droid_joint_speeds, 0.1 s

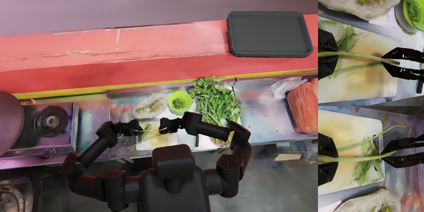R joints -44 -39 74 -110 -29 46 24, 359 17 76, 8 58 -81, 99 -13 0, 10. L joints -26 59 -53 -110 15 28 -46, 365 148 75, 6 -57 -82, -100 -10 0, 7. Camera 23 41 1424, 36 -2 -93, -10 -99 -1

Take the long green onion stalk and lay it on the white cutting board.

[0.00, -0.01, 0.00, 0.00, 0.00, -0.01, 0.01, 0.64, 0.00, 0.00, 0.00, -0.01, 0.00, 0.00, 0.01, 0.95]
